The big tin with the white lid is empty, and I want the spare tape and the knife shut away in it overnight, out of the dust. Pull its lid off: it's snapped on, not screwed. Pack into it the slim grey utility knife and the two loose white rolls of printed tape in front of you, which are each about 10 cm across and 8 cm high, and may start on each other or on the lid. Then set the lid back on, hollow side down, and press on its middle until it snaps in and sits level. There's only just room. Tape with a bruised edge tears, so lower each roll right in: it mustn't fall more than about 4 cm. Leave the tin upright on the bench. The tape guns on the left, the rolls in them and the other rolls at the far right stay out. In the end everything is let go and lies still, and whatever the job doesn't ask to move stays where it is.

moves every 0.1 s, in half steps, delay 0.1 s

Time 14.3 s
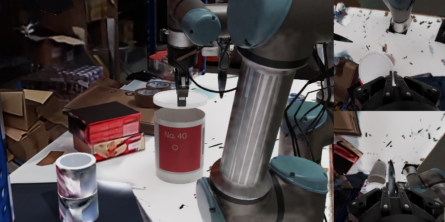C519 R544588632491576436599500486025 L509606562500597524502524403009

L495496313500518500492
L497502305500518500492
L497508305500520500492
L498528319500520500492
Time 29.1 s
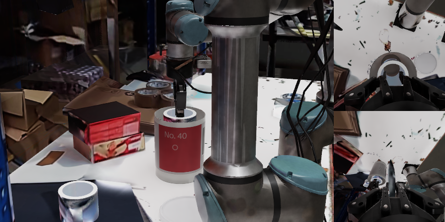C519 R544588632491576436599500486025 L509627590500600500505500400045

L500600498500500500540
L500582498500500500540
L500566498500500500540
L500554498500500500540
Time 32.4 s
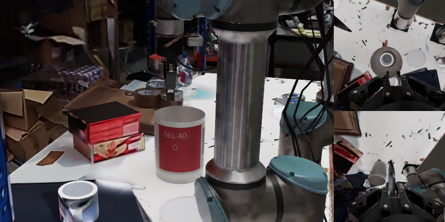C519 R544588632491576436599500486025 L500607581500600500505500400028

L343540337
L339552335
L339568335
L341580335
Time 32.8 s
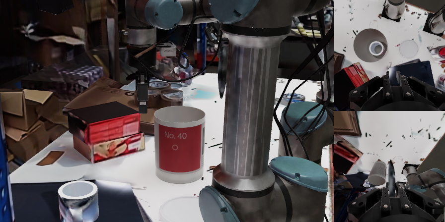C519 R544588632491576436599500486025 L479612560500600500505500400028

L343594337
L345604338
L352606345
L359606352
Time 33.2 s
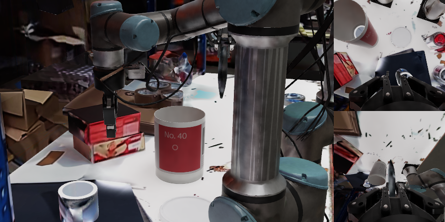C519 R544588632491576436599500486025 L462621543500600500505500400028

L385608377
L409610401
L440598433
L465586457
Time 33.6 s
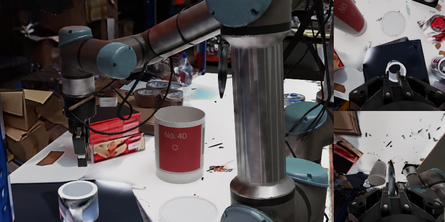C519 R544588632491576436599500486025 L446635527500600500505500400028

L482562477
L492542486
L497524493
L501514496
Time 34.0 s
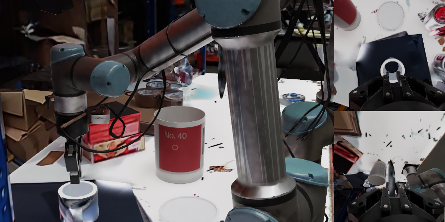C519 R544588632491576436599500486025 L444641525500600500505500400028

L501508496
L501506496
L500506498
L500504498
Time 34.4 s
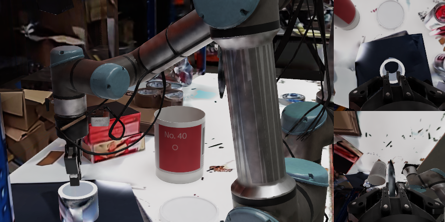C519 R544588632491576436599500486025 L444642524500600500505500400028

hold
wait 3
L502508500
L502518500
L502532502
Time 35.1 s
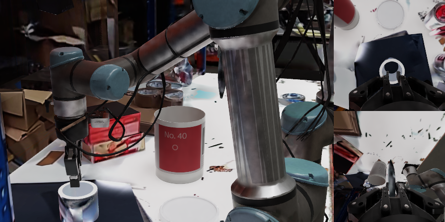C519 R544588632491576436599500486025 L444643524500600500505500400028

L504542503
L504546503
L504546503
L504534503
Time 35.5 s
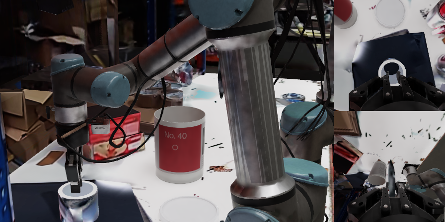C519 R544588632491576436599500486025 L444647524500600500505500400028

L502522502
L502512502500500500540
L502506502500500500540
L502504502500500502540
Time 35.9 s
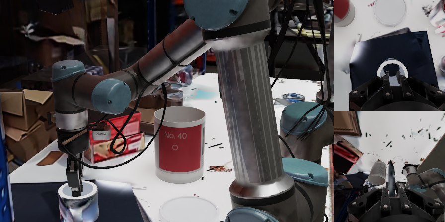C519 R544588632491576436599500486025 L445651524500600500505500400028

L502502502500500502540
L500500502500500500540
L500500500498500500540
L500500500498500500540
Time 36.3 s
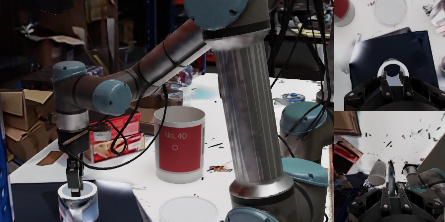C519 R544588632491576436599500486025 L445651524500600500505500400045

L500500500498500500540
L500500500500500500540
L500500500500500500540
L500500500500500500540
L500500500500500500540
L500490500500500500540
L500480500500500500540
L500456500500500500540
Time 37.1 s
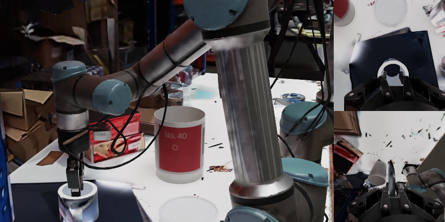C519 R544588632491576436599500486025 L445651524500600500505500400045

L500432500500500500540
L498426502500500500540
L500430502500500500540
L500448502500500500540
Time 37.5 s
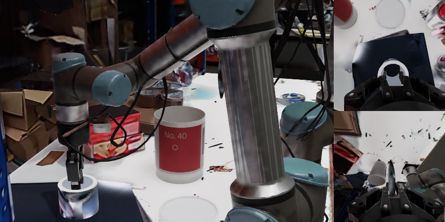C519 R544588632491576436599500486025 L445644524500600500505499400045

L500466502500500500540
L498478502500500500540
L498486502500500500540
L498490502502500500540
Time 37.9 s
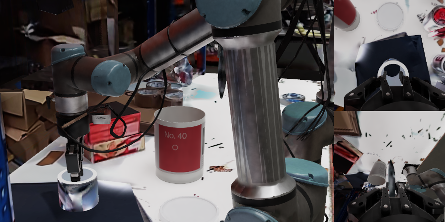C519 R544588632491576436599500486025 L445641524501600499505499400045

L498492502502500502540
L498494500502500502540
L498496500500500502540
L500500500500500500540
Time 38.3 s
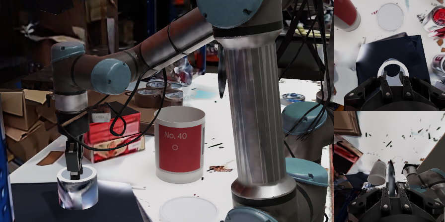C519 R544588632491576436599500486025 L445640525500600500505500400045

L500502498500500500540
L500502498500500500540
L500502498500500500540
L509494508500500500540
L516486515500500500540
L540462541500500500540
L562442565500500500540
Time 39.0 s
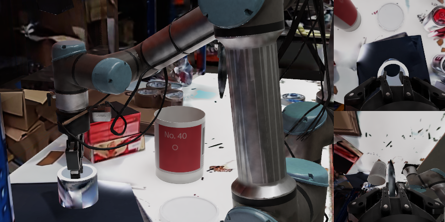C519 R544588632491576436599500486025 L446638526500600500505500400045

L587414594500500500540
L608394616500500500540
L624376633500500500540
L632366642500500500540
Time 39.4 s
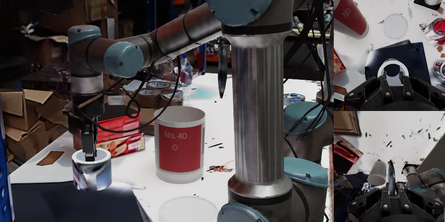C519 R544588632491576436599500486025 L456628537500600500505500400045

L640362645500500500540
L641360648500500500540
L643360648500500500540
L643362650500500500540
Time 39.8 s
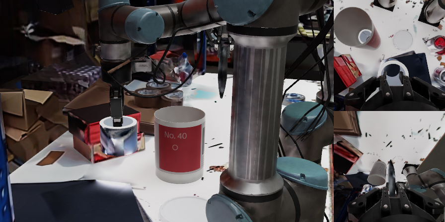C519 R544588632491576436599500486025 L473612555500600500505500400045

L644380652500500500540
L646400657500500500540
L639436651500500500540
L630468644500500500540
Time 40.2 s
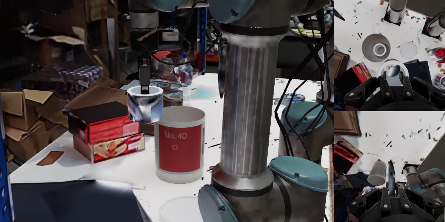C519 R544588632491576436599500486025 L487599571500600500505500400045

L606490617500500500540
L582504593500500500540
L555506560500500500540
L532504538500500500540
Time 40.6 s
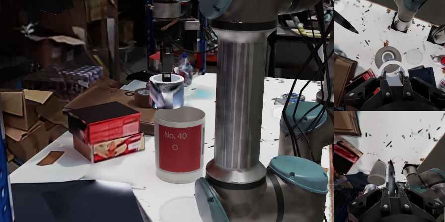C519 R544588632491576436599500486025 L501597585500600500505500400045

L519502521500500500540
L508500512500500500540
L505500507500500500540
L503500505500500500540
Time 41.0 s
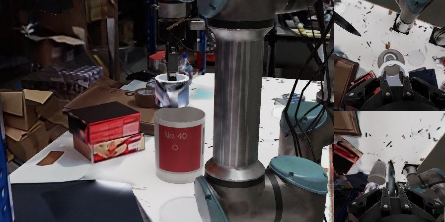C519 R544588632491576436599500486025 L504597589500600500505500400045

L501500504500500500540
L502500502500500500540
L500500502500500500540
L500500500500500500540
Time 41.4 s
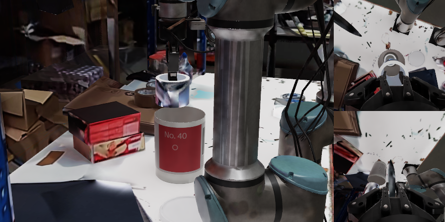C519 R544588632491576436599500486025 L504597589500600500505500400045

L498500500500500500540
L498500498500500500540
L508508501500500500540
L516516503500500500540
L531542507500500500540
L543566509498500500540
L537592506500500500540
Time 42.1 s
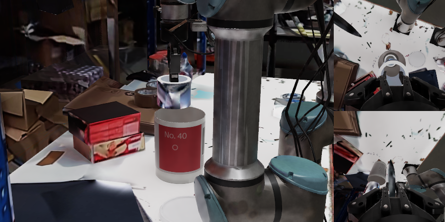C519 R544588632491576436599500486025 L506600590500600500505500400045

L528612505500500500540
L516626501500500500540
L508634499500500500540
L504622499498500500540
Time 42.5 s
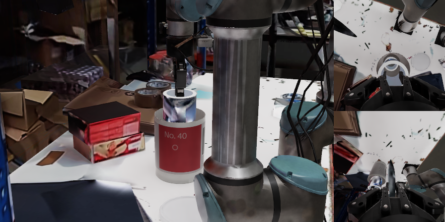C519 R544588632491576436599500486025 L509611591500600500505500400045

L503608496498500500540
L503588496498500500540
L503572496500500500540
L502558498500500500540
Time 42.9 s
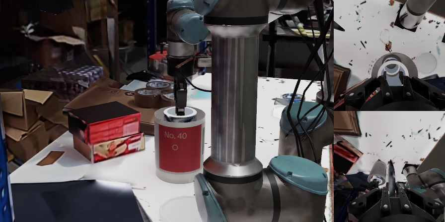C519 R544588632491576436599500486025 L509626591500600500505500400045

L500550498500500500540
L500536498500500500540
L500524498500500500540
L500514498500500500484
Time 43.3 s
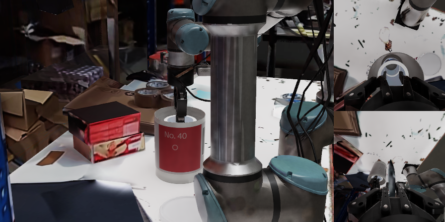C519 R544588632491576436599500486025 L509631591500600500505500400045

L500508498500500500484
L500506498498500500484
L500504498
hold
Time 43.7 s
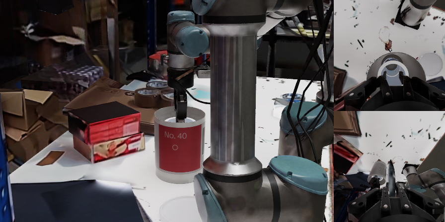C519 R544588632491576436599500486025 L510632591500600500505500400045

hold
L500498498500500500486
hold
hold
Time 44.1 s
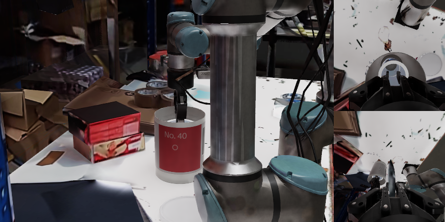C519 R544588632491576436599500486025 L510632591500600500505500400029

L500500500
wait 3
L500490500
L500476500
L500440500
L500404502
R492494488 L500372498
R483486479 L499352494500502500500
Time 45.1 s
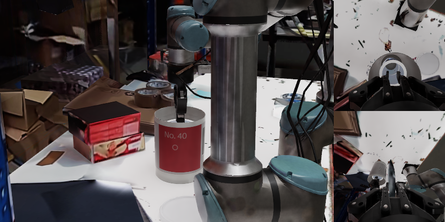C519 R544588632491576436599500486025 L510626590500600499505499400029

R460470451 L495362469500512500500
R440454423 L491378446500522500500
R412444388 L484414402500540500500
R390440360 L478442366500554500500
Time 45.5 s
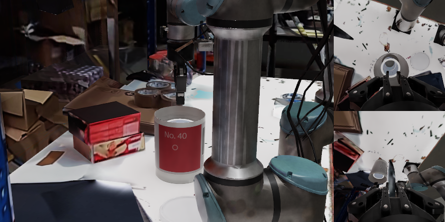C519 R539584626491576436599500486025 L509609586500600499499499400029

R372452336 L473478337500570500500
R360464322 L470506316498580500500
R363478325 L472544319498586500500
R372488334 L473576327498590500500
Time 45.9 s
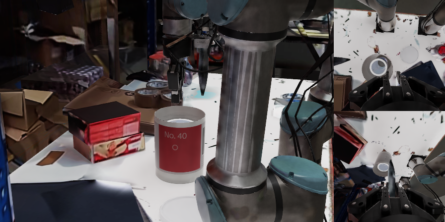C519 R525579609491577436599500486025 L506606570500600500474500403029

R399492365 L477618348500592500500
R422496396 L480650367500594498500
R451498431 L483676384500594498500
R471498458 L485694396500592498500
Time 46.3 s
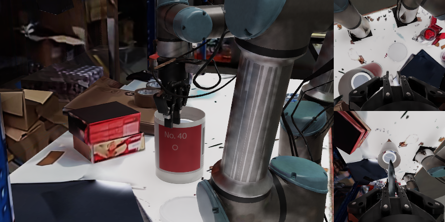C519 R512578592491576436599500486025 L503618551500600499440499420029

R486498477 L487686409500584498500
R492498488 L489674419500578500500
R497500495 L493638436500560500500
L494606450500546500500
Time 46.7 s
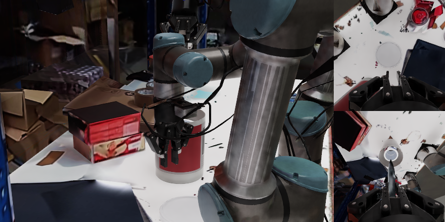C519 R509578588491576436599500486025 L501643539500600500414500450029

L497568467500530500500
L497540479500518500500
L498522489500510500500
L499510494
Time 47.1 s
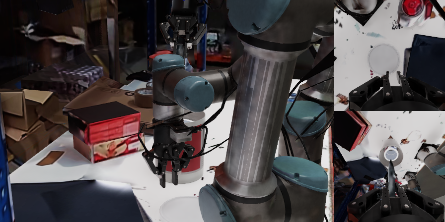C519 R509578588490576436599500486025 L501650535500600500408500461029

L498506498
L500502498
hold
hold
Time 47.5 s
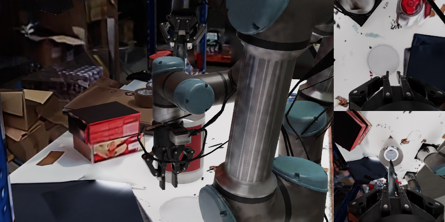C519 R509578588490576436599500486025 L501651535500600500408500462029

hold
R500514498
R501528496
R501562494
R501592492
R501618492
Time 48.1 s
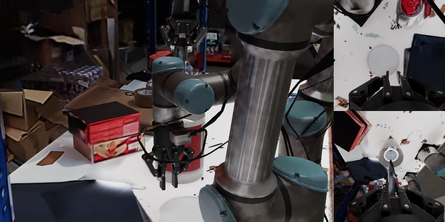C519 R509581588490576436599500486025 L501651535500600500408500462029

R501634494
R501642496
R500648498
R500650498
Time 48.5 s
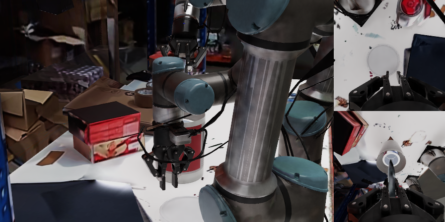C519 R509598588490576436599500486025 L501651535500600500408500461029

R500652498
R500638498
R500624498
R500602498
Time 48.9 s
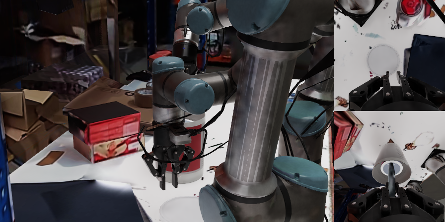C519 R509616588490576436599500486025 L501651535500600500408500461029

R500582498
R500566498
R500554498
R498538498
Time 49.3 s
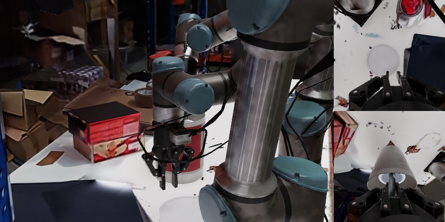C519 R510625588490576436599500486025 L501651535500600500408500461029

R498524498
R498514498498500500514
R498508498498500500509
R500504498500500500509
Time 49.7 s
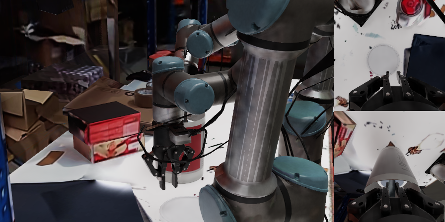C519 R509628587490576436599500486025 L501651535500600500408500462029

R500502500500500500509
hold
hold
hold
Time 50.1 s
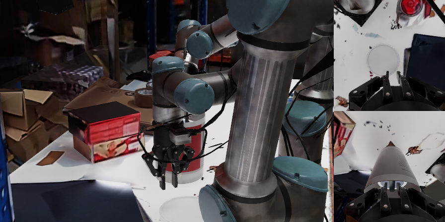C519 R509628587490576436599500486034 L501651535500600500408500462029

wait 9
R500486502 L498510489501500494500
R499472504 L493520479504500489500
R500430512 L488544453511498473500
R503394519 L481566430517498462500
R507362528 L480568426517498460500
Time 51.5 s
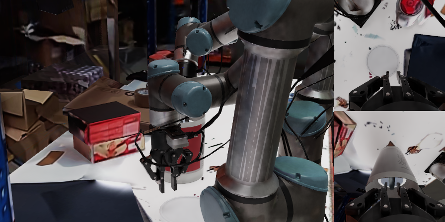C519 R509624588491576436599500486034 L500654531507600502408507462029

R512342537 L481562430516500464500
R535356559500500500540 L488544451513500474500
R556374576500500500540 L493528468509500483500
R589408608500500500540 L495514483506500491500
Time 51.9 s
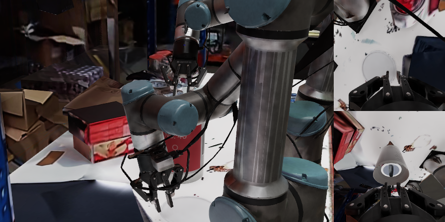C519 R511608592491576436599500486034 L498661524520598507410521462029

R617436636500500500540 L497506493
R640456658500500500539 L496502497
R654470670500500500525
R650476666500500500514
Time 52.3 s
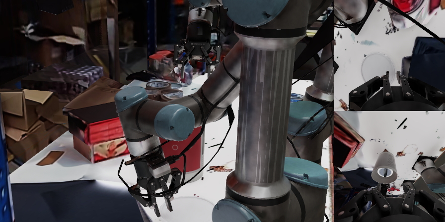C519 R525599610491576436599500485074 L498662523523597509411524463029

R642480656500500500513
R615486623
R589490594
R559494561
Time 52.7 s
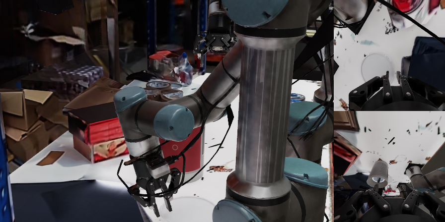C519 R540597626491576436599500485087 L497662523523597509411525463029

R534496536
R519498519
R509498510
R505500505
